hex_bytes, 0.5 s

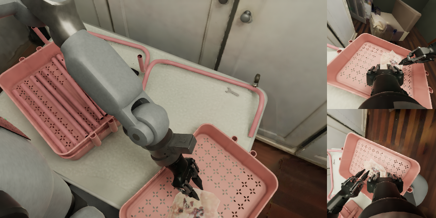R 73 767 30, 10 95 31, -30 32 -90, 31. L 104 769 127, 49 78 -39, -40 -20 -89, 32. Camera 833, 0 89 46, 100 0 0

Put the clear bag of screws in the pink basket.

7FD89A99B800800800B4B6FD7A39577FD7FF7EEB49
